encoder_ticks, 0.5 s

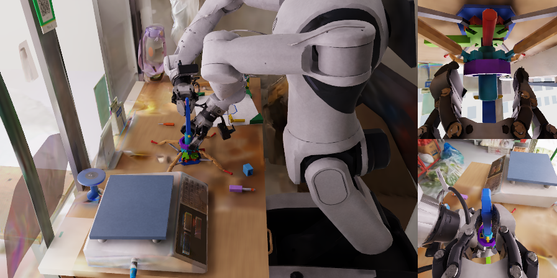R joints 14 -68 -61 -71 -37 -38 -61, 391 -22 202, -25 93 -26, 96 26 0, 15. L joints -1 -104 39 -82 53 -44 -70, 390 -20 77, 58 22 -79, -33 94 2, 80. Camera 245 1013 825, 6 -81 -58, -100 -7 0
2202,1273,1356,1239,1624,1617,1355,15,2036,868,2492,1113,2647,1552,1257,80

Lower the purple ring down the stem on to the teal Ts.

2200,1274,1356,1240,1622,1616,1354,31,2019,868,2480,1078,2617,1560,1225,82
